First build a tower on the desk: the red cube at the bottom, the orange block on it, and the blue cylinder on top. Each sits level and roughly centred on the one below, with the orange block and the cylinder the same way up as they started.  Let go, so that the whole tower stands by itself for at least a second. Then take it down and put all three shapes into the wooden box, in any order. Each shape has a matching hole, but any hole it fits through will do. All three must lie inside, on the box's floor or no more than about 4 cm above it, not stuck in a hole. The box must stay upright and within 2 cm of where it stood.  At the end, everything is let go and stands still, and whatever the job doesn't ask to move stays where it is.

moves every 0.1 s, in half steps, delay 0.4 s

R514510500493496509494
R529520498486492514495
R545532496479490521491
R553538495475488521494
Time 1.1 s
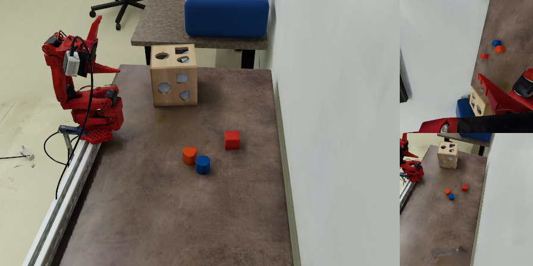C543 R454618438595528483469593480113

R553540495475488521490
R551538495475486519493
R551538495475484521490
R553542497477484523494
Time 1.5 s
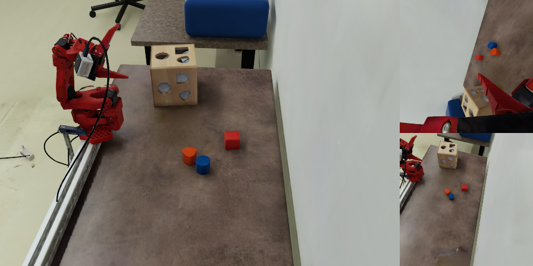C543 R462624437591539484458584466104

R551540497479482523490
R551542499478482525493
R551542499479480523490
R551544499479480523494
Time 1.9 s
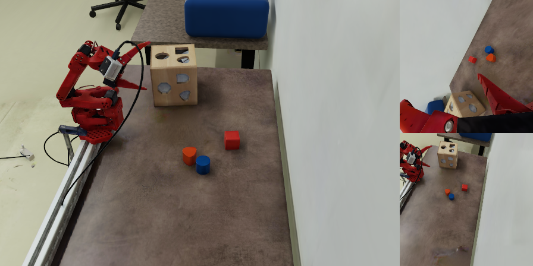C543 R472632436586548485452570447093

R553538499479478521491
R553532499479478519494
R552534501479478521490
R554536501481476520493
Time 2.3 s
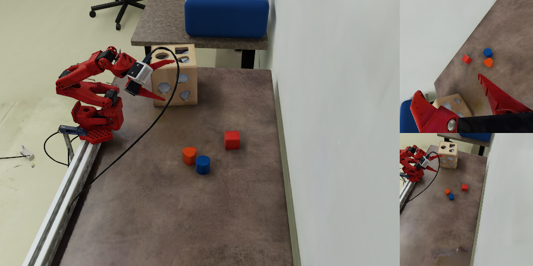C543 R483639435580559487450552430081

R552540501481476522490
R552538501481476522494
R552538503483476522491
R550542503483474522493
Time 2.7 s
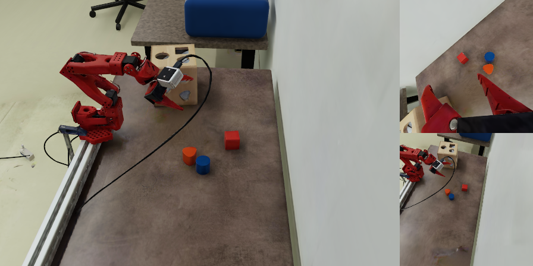C543 R495648434569572490457530415069

R550542503483474522494
R550540503485474520500
R550538503485472520500
R546538504487474518500
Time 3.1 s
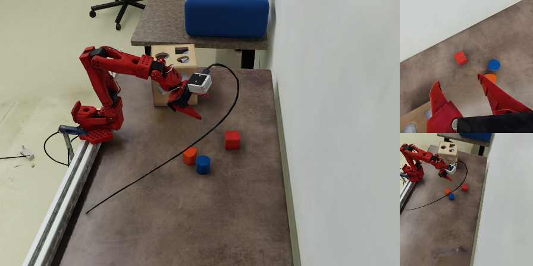C543 R505656434560580492471512405059

R530524504492484511500
R522522505495486509500
R522522505495486509500
R520524505495486509500
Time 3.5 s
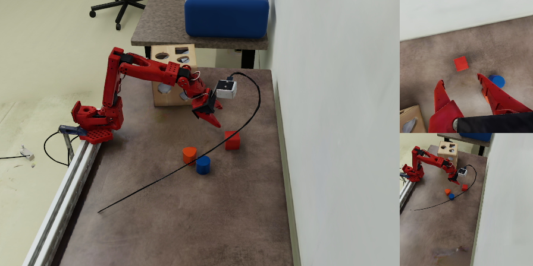C543 R515662434551586494487500401058

R518518504495490507500
R514516504497492506500
R508512503497494504500
R503512505
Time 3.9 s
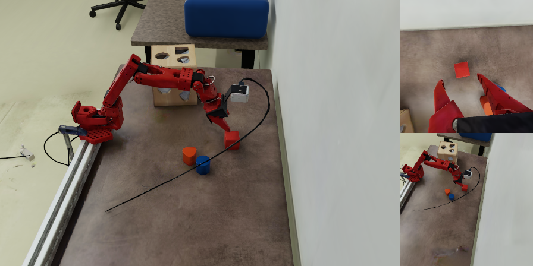C543 R519666434546588494496496400058

R501514508
R499516508500496502500
R499514508
R501510504
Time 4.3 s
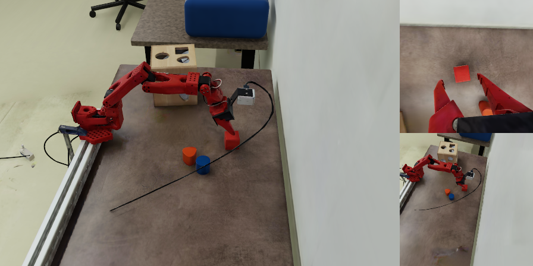C543 R521668435545589495499494400058

R499508504
R500504502
hold
R501502504
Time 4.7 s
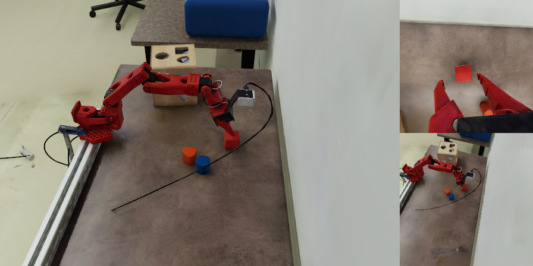C543 R520670435543590495501494400058

hold
hold
hold
hold
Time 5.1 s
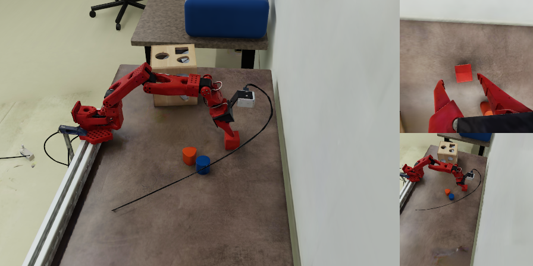C543 R520670435543590495501494400058

R505512491498502498500
R509522481
R504520482
R503514494500500502500
R502512500
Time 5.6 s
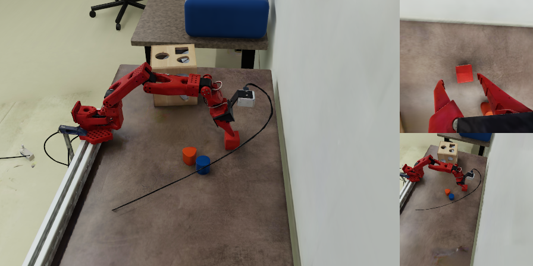C543 R521670436544589495501494400058

R498516502501500504500
R498512502
R498516502501500506500
R500508500
